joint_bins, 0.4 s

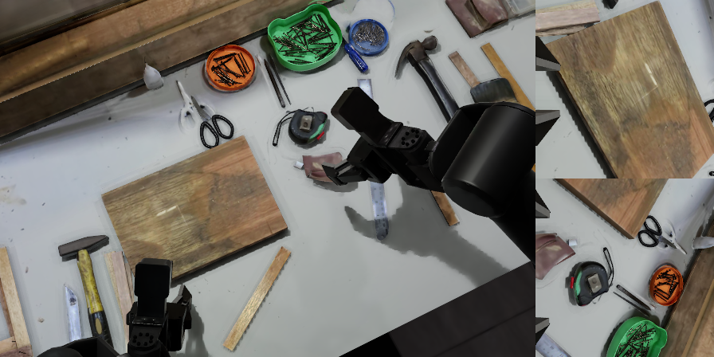R joints -5 -34 3 -134 -39 89 -3, 414 -231 131, 54 20 -82, 46 -88 9, 88. L joints -32 61 -65 -129 85 42 49, 333 135 63, 48 -22 -85, -51 -86 -7, 38. Camera 204 15 968, 25 -13 -96, -45 -89 0

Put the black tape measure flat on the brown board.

48 95 222 194 141 108 183 209 148 153 135 133 113 79 115 90
